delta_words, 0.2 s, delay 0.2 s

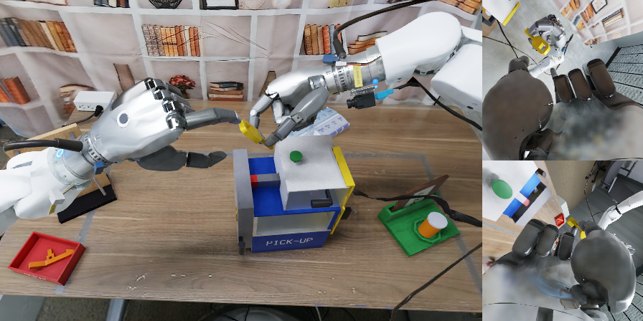R 36 379 345, -44 57 -69, 59 -40 -70, 5, tips -48 -149 232, -47 -162 232, -21 -135 138, -1 -137 134, 13 -143 127. L -25 325 308, 78 45 43, 35 -89 28, 50, tips -70 136 220, -69 196 220, -33 154 123, -15 157 118, 1 164 112. Camera 789, 0 78 63, 100 0 0

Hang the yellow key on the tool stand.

R right 11 up 13 near 7 tipaway 13 ccw 6 tipleft 11 close 5i500499500 L right 13 up 4 near 5 tipnear 12 cw 2 tipright 15 open 2t500500500i500500500
